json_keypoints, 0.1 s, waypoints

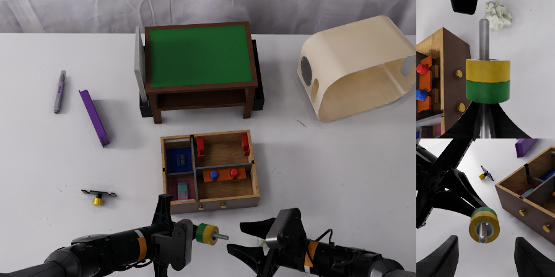R 211 -50 118, 31 88 -37, 83 -44 -34, 50. L 232 45 83, 37 -69 -63, -84 4 -54, 7. Camera -9 8 972, 45 1 -89, 2 -100 0
{"right": {"points": [173.5, -155.4, 161.7, 181.8, -35.0, 129.4, 239.6, -65.4, 105.7]}, "left": {"points": [188.0, 127.7, 158.6, 220.5, 45.9, 75.9, 243.5, 44.7, 90.7]}}

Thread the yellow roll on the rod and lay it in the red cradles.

{"right": {"points": [155.3, -177.2, 172.6, 181.9, -62.9, 129.2, 237.9, -102.9, 115.0]}, "left": {"points": [193.7, 121.1, 180.6, 238.7, 42.8, 100.9, 254.6, 42.2, 113.1]}}
